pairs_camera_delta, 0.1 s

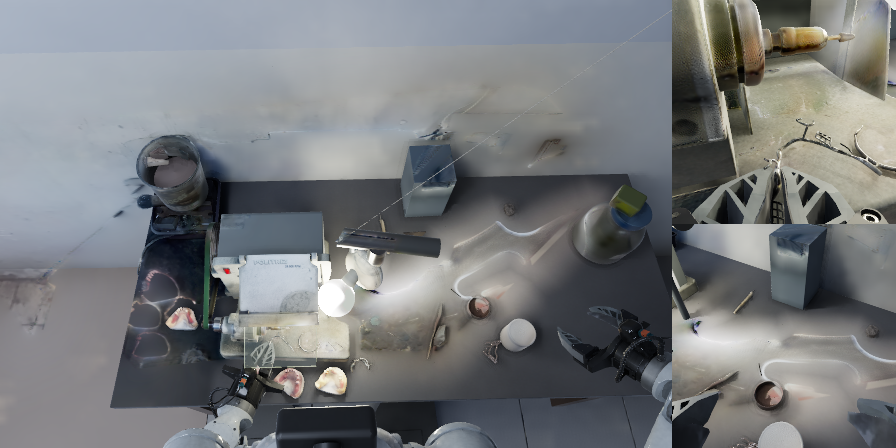R 488 201 960, -42 -36 83, 86 -46 23, 79. L -166 303 1173, 29 -62 73, 95 29 -14, 4. Camera 1251, 0 -44 -90

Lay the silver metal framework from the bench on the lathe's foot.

L: position x=+0 y=-1 z=+3 rotation rx=+0.1 ry=+0.0 rz=-0.1 grip=-4
